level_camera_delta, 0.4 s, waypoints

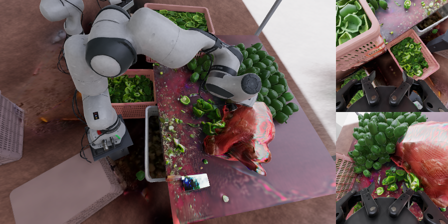R 373 672 461, 20 88 43, 36 34 -87, 89. L -234 681 1008, 22 97 -12, -47 0 -88, 89. Camera 1302, 8 88 47, 100 -9 0

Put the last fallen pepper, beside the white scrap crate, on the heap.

R410540362503490509499 L500500500
